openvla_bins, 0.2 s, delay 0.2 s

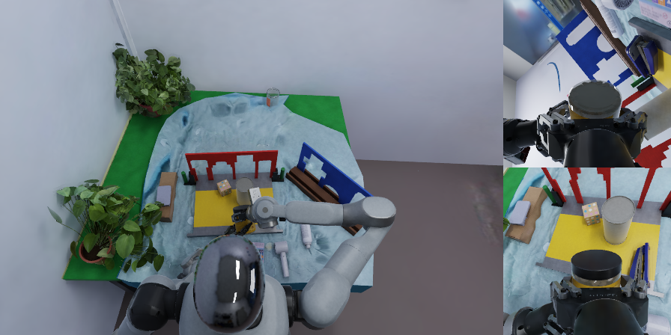R -36 212 1285, -28 23 93, 94 -16 32, 84. L -14 226 1273, 74 -64 23, -32 -3 95, 96. Camera 1397, 1 -55 -84

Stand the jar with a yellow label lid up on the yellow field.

128 129 128 128 128 128 108 128 128 128 128 128 128 255
